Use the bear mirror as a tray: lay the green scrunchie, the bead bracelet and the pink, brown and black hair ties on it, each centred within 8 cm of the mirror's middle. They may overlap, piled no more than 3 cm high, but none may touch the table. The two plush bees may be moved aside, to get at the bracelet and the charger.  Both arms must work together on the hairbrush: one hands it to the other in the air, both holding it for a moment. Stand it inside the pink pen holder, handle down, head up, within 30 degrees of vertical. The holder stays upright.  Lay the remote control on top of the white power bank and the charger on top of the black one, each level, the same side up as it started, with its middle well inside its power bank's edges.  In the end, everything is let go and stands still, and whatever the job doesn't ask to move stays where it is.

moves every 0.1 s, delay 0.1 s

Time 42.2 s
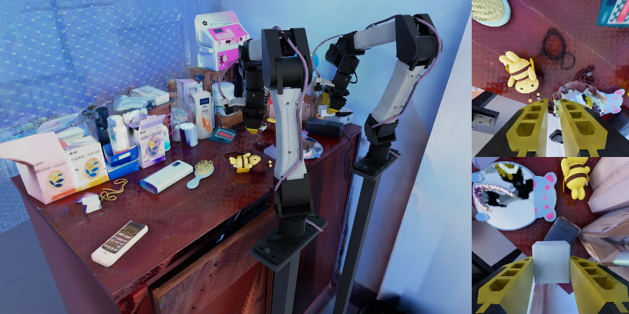C529 R586619538470595501493497600046 L519619492501600500525500597014

R499514490494496505490 L526505518500497501490
R498518490494497505490 L531506522
R497516491495498505490 L526505517
R496513492496499505490 L525509517500498501490
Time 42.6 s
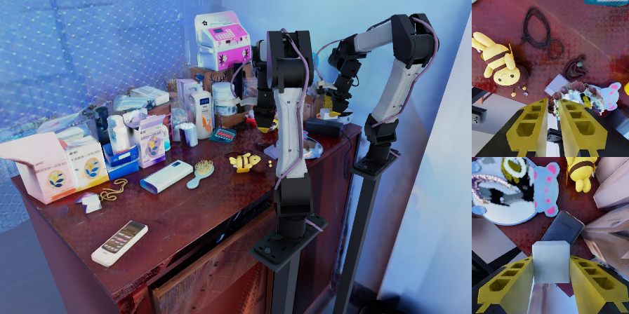C529 R588623538470595497490500600046 L528621498501600500525500597014

R495512492496500506490 L525513518
R494514492496500506490 L528518523
R495512492496500505490 L522515518500499501490
R496508493496500503490 L517519517
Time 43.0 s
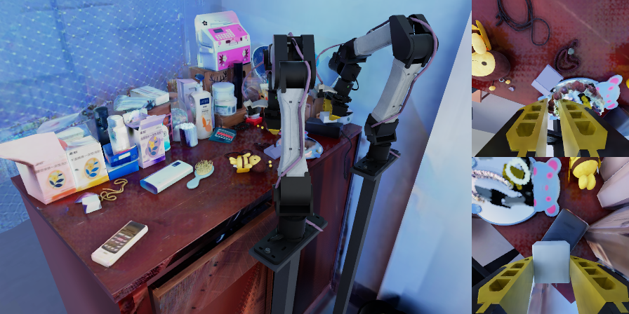C529 R588625538468595497490499599046 L535624502501600498525501597014

R498505494497500502490 L510519515502498501490
R499505493497500501490 L507522516503498501490
R500505493497500501490 L506518514503498501490
R500505492497500501490 L504517511
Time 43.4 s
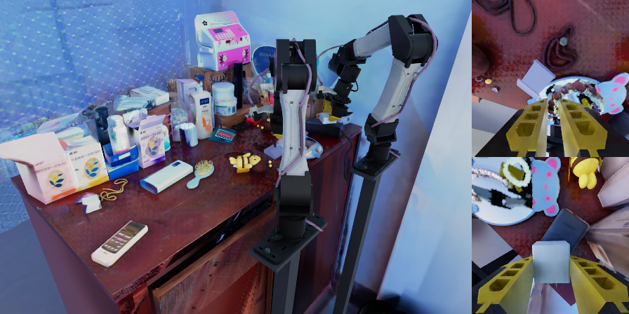C529 R588626538468595498490499599046 L541631506501600498525502597014

R500505492496500501490 L504516507
R500505491496500501490 L503517505
R500505491496500501490 L502518502
R500505491496500501490 L502515501
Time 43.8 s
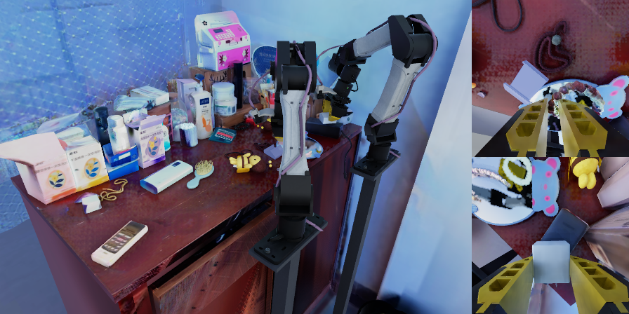C529 R588626538468595498489499599046 L542635508501600500524500597014

R500505491496500501490 L501514500
R500505491496500501490 L501513500
R500504492497500501490 L501514499
R499502494497500502490 L501515498
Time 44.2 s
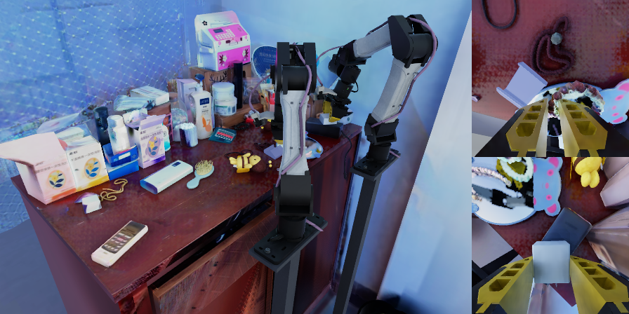C529 R588627537468595497489500599046 L542637508501600500524500597014

R499501495 L501513499
R499501495 L501510499
R499501495 L501507500
R499501496 L501506499
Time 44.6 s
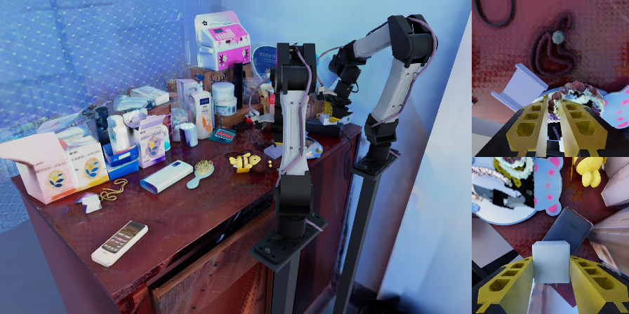C529 R588627537468595497489500599046 L542639508501600500524500597014

R499501496 L501506499
R499501496 L501506498
R499501496 L501506498
R499501496 L501506498
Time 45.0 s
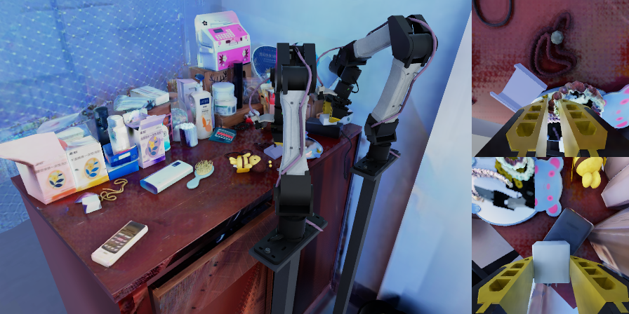C529 R588627537467594496489500599046 L542639508501600500524499597014

R499501496 L500506498
R499501497 L500506498
R500501497 L500505499
R500501497 L500505499
R500501497 L500504499
R500501497 L500504499
R500501497 L500504499
R500501497 L500504499
R500501498 L500504499
R501501498 L500504499
R501501498 L500504499
R500501498 L499504499
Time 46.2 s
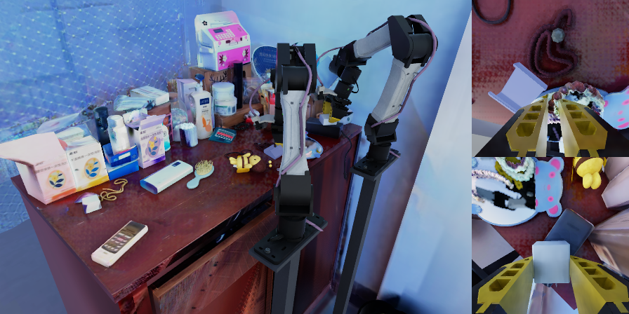C529 R588627537467594496489501599046 L542640508501600500524500597013

R500501498 L499503499
R500501497 L498502500
R501501498 L498500500
R501501498
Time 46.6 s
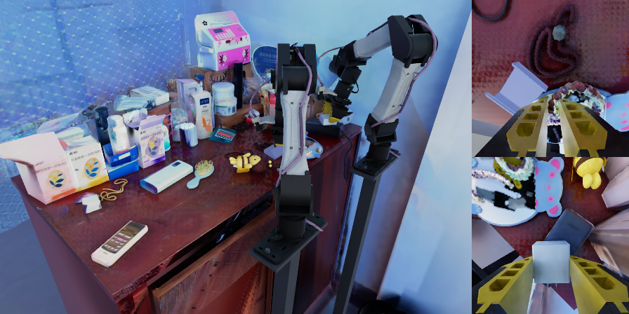C529 R588627537467594496489501599046 L542641508501600500524500597013

R501501498
R500501498
R500501498
R500501498
R500501498499501499517 L499500500500500500518
R500501498499501499517 L499500500500500500518
R501501499499501499513 L499500500500500500515
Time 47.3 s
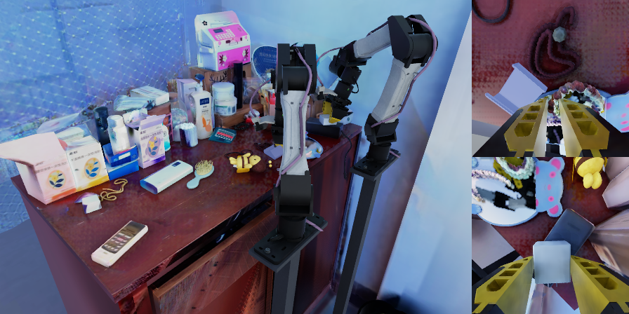C529 R588628536467594495489502599055 L542641508500600500524500597023

R500498502
R500498504
R500498504
R500481503 L500485502
R501465502 L500469505
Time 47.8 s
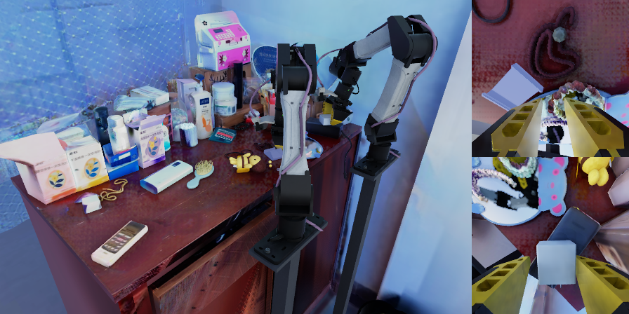C529 R588628535467594493490504599062 L542641508500600500524500597030

R489460496 L496456503500499501500
R476463490504500500500 L491451500499498501500
R468472480 L487453490497497502500
R477481487502503499500 L489464487496497501500
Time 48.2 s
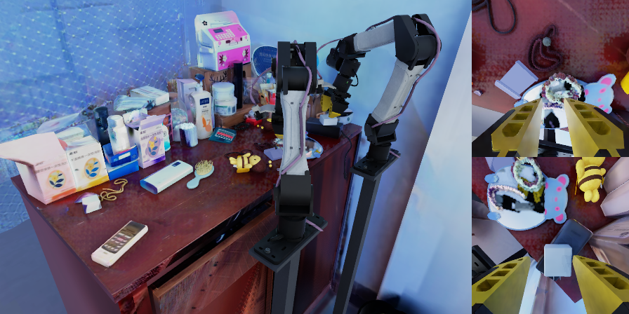C529 R584620532467594492486504599062 L542631511500600501524499597030

R477484495504509498500 L477472481497494503511
R472485500506512497500 L467476476497491504511
R463485499508513497500 L459474473499489506506
R470485506509512499500 L467473480501492505500
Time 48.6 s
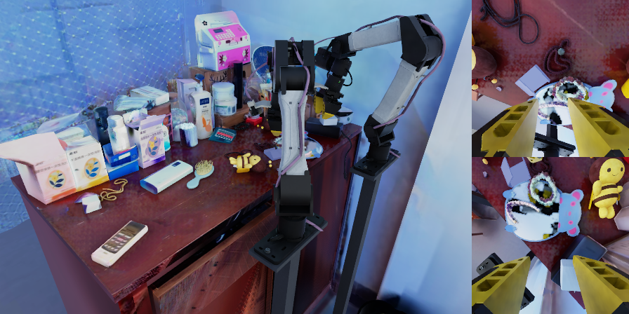C529 R576618524471595489488508599062 L536627507497600496519505598041

R474487519510517500500 L469474479501492505509
R475489527511520499500 L470477476501492505509
R470491530512521499500 L464480469499490506505
R474490527512516501500 L470480476500491505500
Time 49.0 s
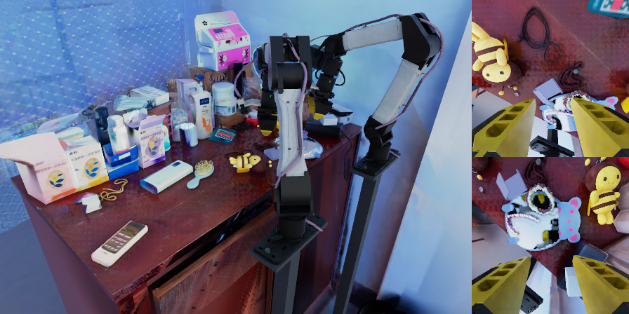C529 R569618523475597494499506600062 L526624500493600494510507599049

R474489529513517502505 L471479477501491506509
R473488530514518502505 L471481473501491506509
R467489531514519503500 L467481466500489507505
R472488528513516504500 L472481475501491506500
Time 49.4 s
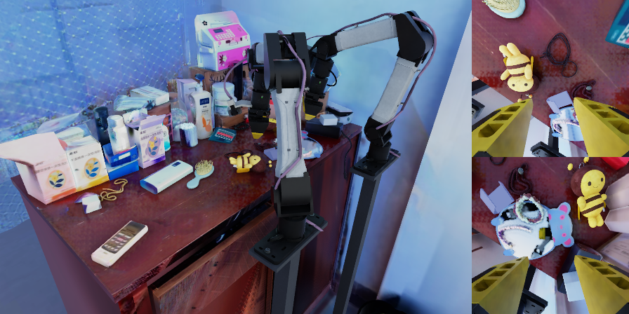C529 R564619526479598501512502599066 L517622492489599490501510599058

R471488528513517505500 L471481478502491507509
R468486527514518506500 L471484475501491507509
R462487528515519506500 L465486468500489507505
R468486526514516506500 L471485476502491506500
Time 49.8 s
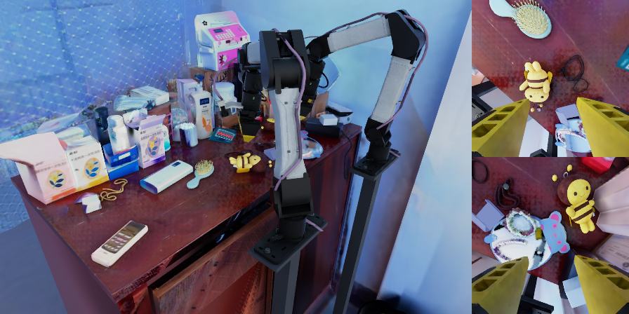C529 R558620529482598509525496597066 L508620485485598486490512599066

R468485525514517508505 L471486479502492507510
R466484525514518509505 L470488478502491508510
R461485524515519510500 L464490473502489509505
R466485523513515509500 L470489479502491508500
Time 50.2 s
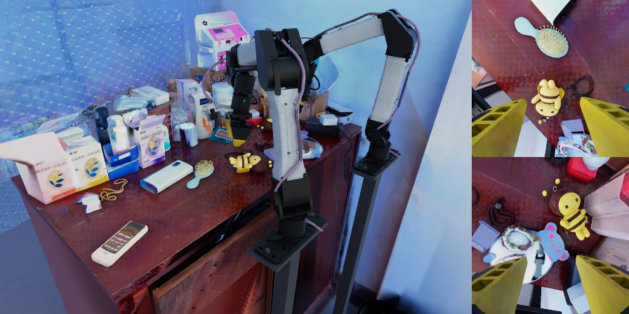C529 R552621531483597517538491592071 L499620477481597483480514597076

R466484522513516511500 L469488481503492508500
R463482521514517512500 L467490481503492509500
R458482520515519513500 L461492475502490509500
R463483519513515512500 L468490480502492508500
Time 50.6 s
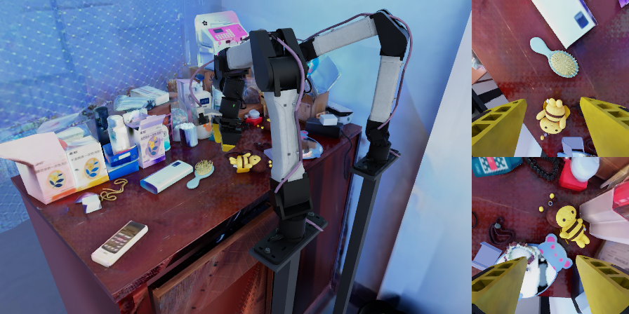C529 R545622532484596524549487586071 L490621470478595479470513594076

R464482519513516513500 L469490481502493509500
R463481518514517514500 L468491481502493509500
R457481516514518515500 L462493476501491510500
R463481515513515514500 L468491481502493509500
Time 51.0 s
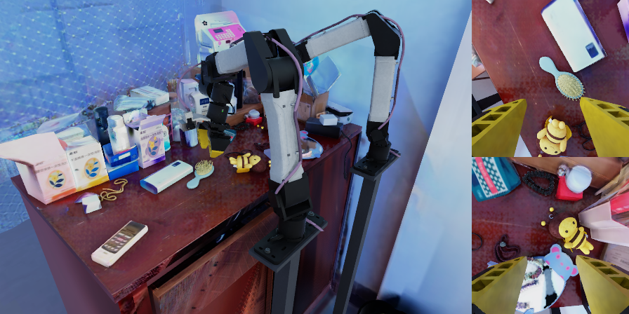C529 R539622533483593531559484579071 L480622463475594476459512591076

R464481516513516515505 L468492481501494509500
R464481516513517516505 L467493480501494509500
R458481514514518518500 L461494475500492510500
R464481514512515516500 L468493479500494508500
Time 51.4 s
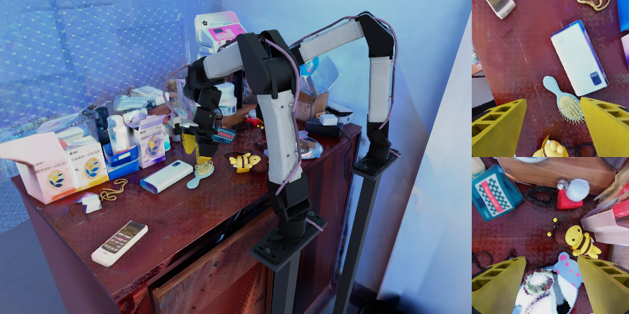C529 R532623532482591538569484571075 L471623457472592473450510586076

R465480515512516516500 L469494480499494508500
R465480517512517517500 L468496478499494508500
R461482517513518518500 L463499472498492508500
R467482515512515516500 L470500477498494507500
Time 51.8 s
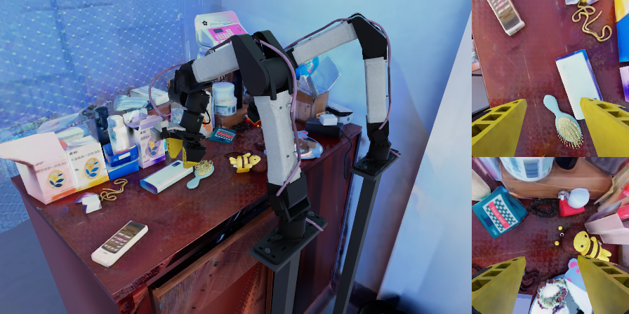C529 R526624533481587545577486562075 L461622450468590470442506581076

R469483518512516515500 L472502477497495506500
R469483521512518516500 L472502475496494506500
R466485523513519516500 L467502468496492507500
R471485520512516514500 L473501473496494506500
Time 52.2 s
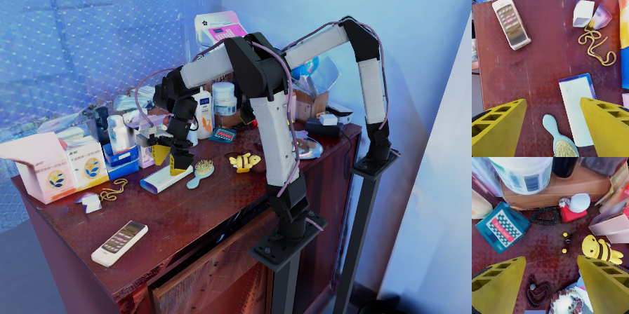C529 R520626534482584551585488551075 L453624443467588466435505576076

R473486522512516514500 L474500472496494507500
R475487525513517514500 L474499470496494507500
R473489528514519514500 L471501464495492507500
R477488525513516512500 L476500470496494505500
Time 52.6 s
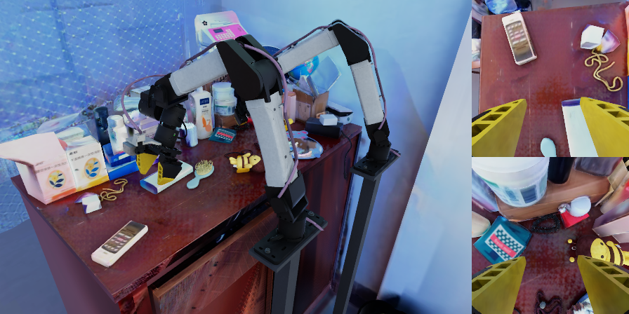C529 R516628537485581557591490539075 L446625434465585460428503570076

R479487524512515512500 L478500469495494505500
R481486524512514512500 L479499468495494506500
R480488525513514512500 L476500460494492507500
R483488522512512510500 L481500467495493505500
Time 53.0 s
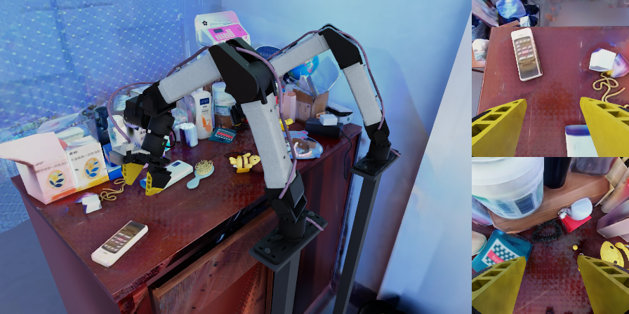C529 R513631541488578561595492529075 L440627424466582454423503563076

R485486519511510510500 L482500467495493505500
R485483518511509510500 L483499465494493505500
R485482518511509510500 L482498460494492506500
R485483517511508509500 L485498466495494505500
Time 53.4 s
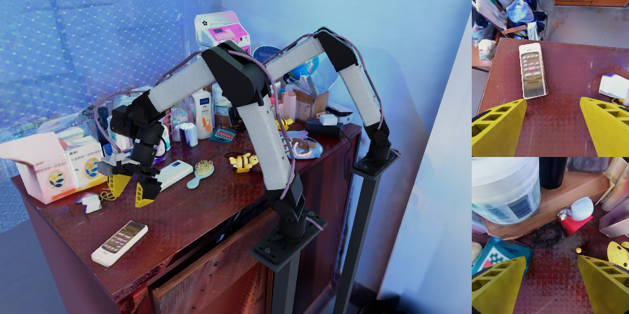C529 R512633542491576564597493523075 L435628413468579448417503556076

R487486514509506508500 L488498471495495504500
R489487512508504507500 L490497476495496503500
R489487511507503507500 L490498476495496503500
R490489510506503506500 L491497477495496503500
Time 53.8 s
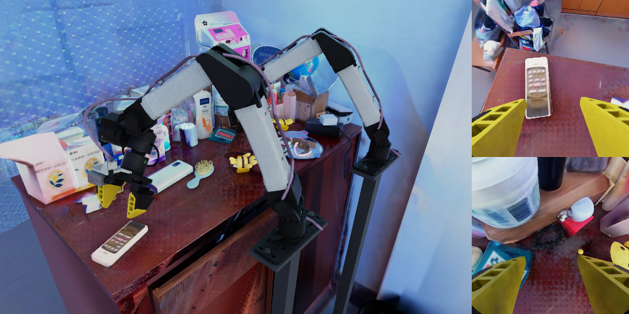C529 R512633543491576565598494520075 L432629405469577444413502550076

R490489510506503506500 L492496481496497503500
R491490510506503506500 L493496484497498503500
R491489510506503506500 L494496486497498502500
R491489510506503506500 L495497486497498502500
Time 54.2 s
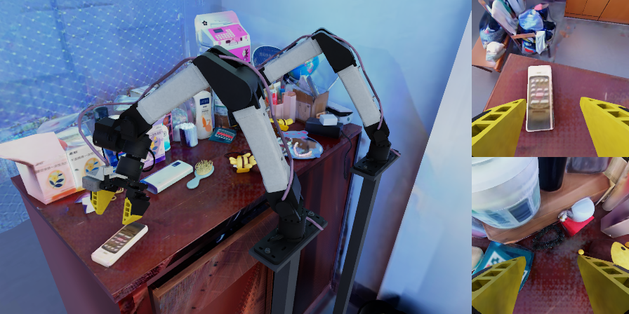C529 R511633543491576565598494520075 L431629400470575441412502547076

R491489510506503506500 L495497486497498502500
R491489510506503506500 L496498491498499501500
R491490510506503506500 L497500495500500501500
R492490509506503505500 L497500497
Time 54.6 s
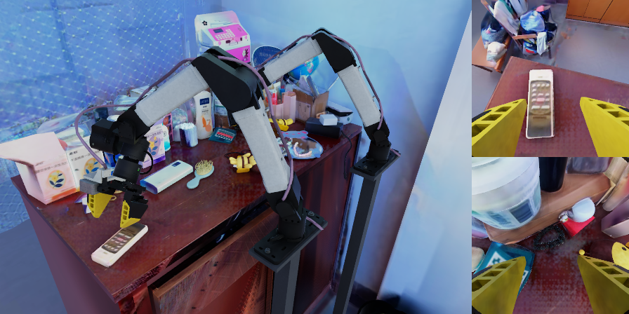C529 R511633543490575565598495520075 L430629398471575440411501545076

R494491508505503504500 L497499497
R495492507505502503500 L497498497
R496492507504502502500 L497498497
R496493507504502502500 L498498497
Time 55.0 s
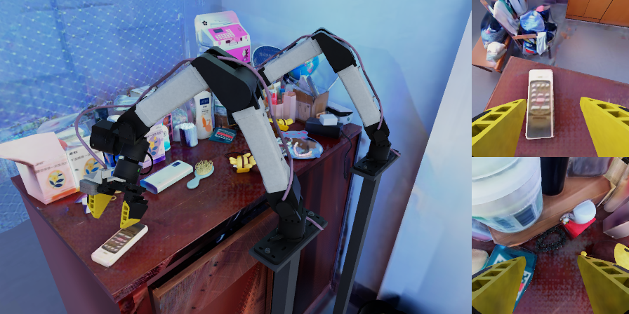C529 R510633544489574566598497519075 L430630398471575440411501545076

R496493507504502502500 L498498497
R496493507504502502500 L497498497
R496493507504502502500 L498498497
R496492507504502502500 L498498497
R496492507504502502500 L498498497
R496493506504502502500 L497498497
R497493506503501502500 L497498497
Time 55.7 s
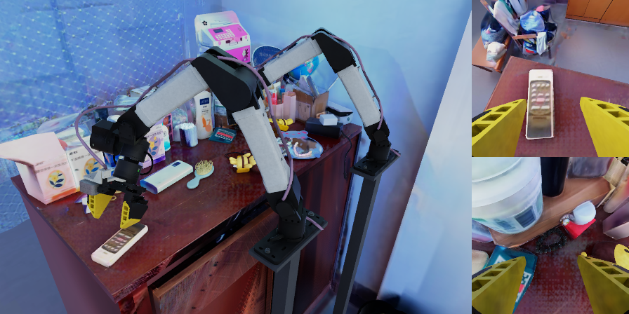C529 R510632544489574567598497519075 L430630398471575440411501545076

R496493505503501502500 L498498497
R496493505503501502500 L498498498
R497494505503501502500 L498498498
R497494505503501502500 L498498498
R497494505503501501500 L498498498
R497494504503501501500 L498498498
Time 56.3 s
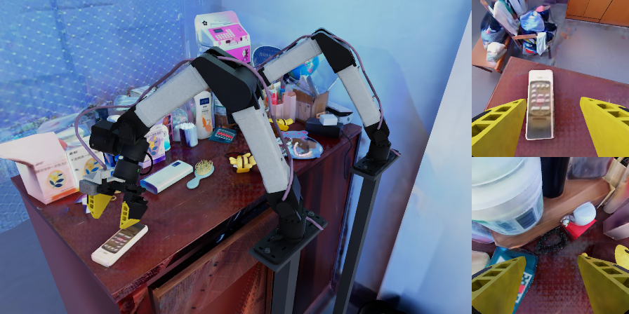C529 R510632544489573567598498519075 L430630398471575440411501546076

R498494504503501501500 L498498499
R498494504503501501500 L499498499
R497494504503501501500 L499498500
R497494504 L499498500
R497494504
R497494504
R497494504
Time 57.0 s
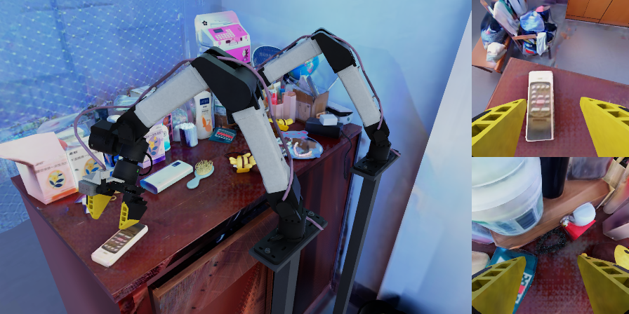C529 R510632544489573567598497518075 L430630397471575440411501546076

R498495503
R499497502
R499498501
hold
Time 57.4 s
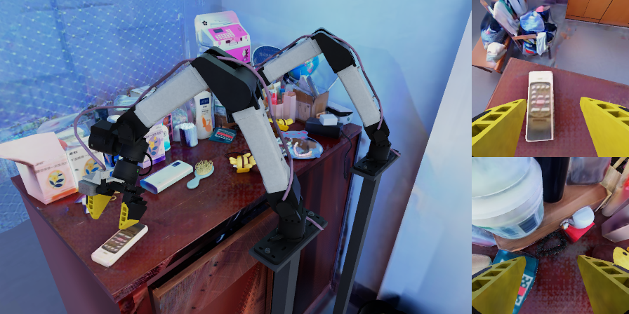C529 R509631545489572569598498518075 L430630397470575440411501546076

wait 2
R499509505 L503509498
R498518509500501501500 L507519496500499500500
R499518508 L507519496
R501520508 L507518497
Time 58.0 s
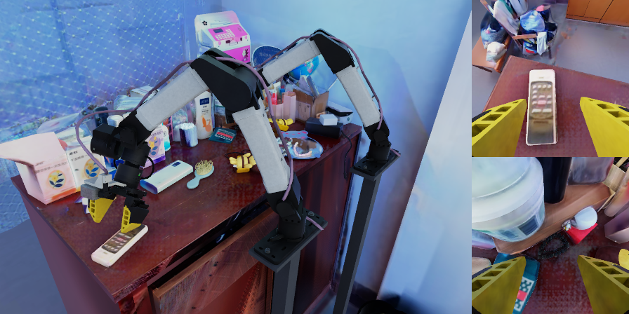C529 R509633547489571569599499517075 L431633396471575440411502545076

R502518506499501499500 L504518498
R502515504 L505517498501499501500
R504517503 L505515498
R503516503 L503514499
